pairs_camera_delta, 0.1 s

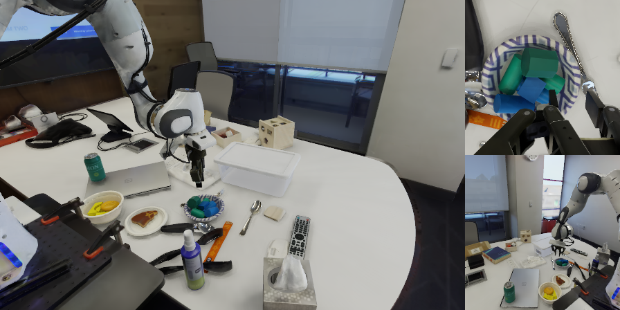R -122 100 964, 4 87 49, 8 -49 87, 36. Camera 659, -3 -88 -48

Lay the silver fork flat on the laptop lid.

position x=+31 y=-11 z=+27 rotation rx=-1.3 ry=-13.2 rz=-5.8 grip=-1
